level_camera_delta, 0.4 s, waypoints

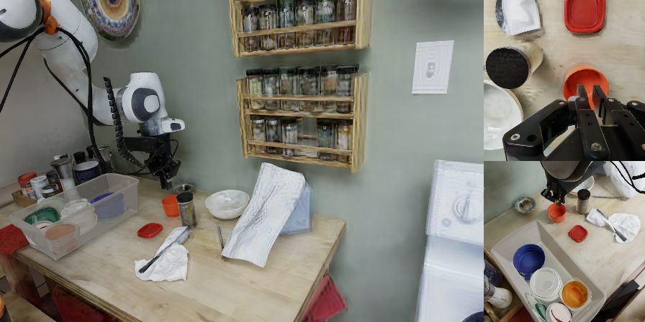R -277 401 903, 0 100 -3, -88 2 48, 14. Camera 514, -3 35 93, 100 9 0

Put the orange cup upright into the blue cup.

R531509518503490501501
